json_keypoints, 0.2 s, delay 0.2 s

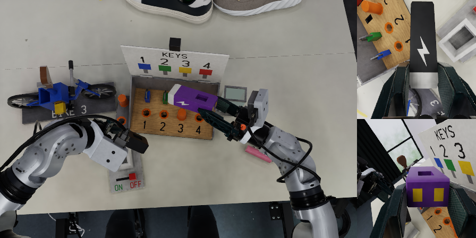R 331 -110 211, 53 85 7, 77 -44 -47, 38. L 291 87 139, 20 -41 -89, -71 56 -42, 26. Camera 133 -46 835, 27 -1 -96, -3 -100 0
{"right": {"points": [268.3, -211.7, 202.6, 309.1, -97.3, 224.5, 353.6, -122.7, 197.2]}, "left": {"points": [267.2, 136.9, 245.4, 274.9, 100.1, 129.2, 307.7, 74.4, 148.6]}}

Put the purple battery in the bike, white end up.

{"right": {"points": [266.1, -235.9, 195.7, 327.3, -137.5, 228.4, 342.4, -145.5, 218.1]}, "left": {"points": [261.0, 100.1, 222.7, 264.9, 45.8, 115.3, 281.5, 37.0, 122.2]}}
